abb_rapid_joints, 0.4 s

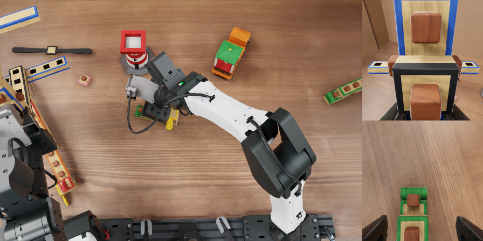R joints 41 118 85 -29 -16 -32, 347 102 72, 16 50 -85, 96 -26 3, 61. L joints 20 30 40 -25 0 0, 239 338 304, 90 35 -26, 36 -93 0, 31. Camera 27 25 885, 31 -2 -95, -3 -100 1
T_ROB_R: MoveAbsJ [40.7,117.7,84.6,-29.2,-16.2,-31.7], vmax, fine, tool0;
T_ROB_R: g_MoveTo 60.7;
T_ROB_L: MoveAbsJ [20.1,29.5,39.7,-25.0,-0.2,-0.1], vmax, fine, tool0;
T_ROB_L: g_MoveTo 31.0;

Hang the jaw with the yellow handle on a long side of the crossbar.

T_ROB_R: MoveAbsJ [41.9,122.3,83.6,-26.1,-16.0,-30.8], vmax, fine, tool0;
T_ROB_R: g_MoveTo 61.9;
T_ROB_L: g_MoveTo 0.0;
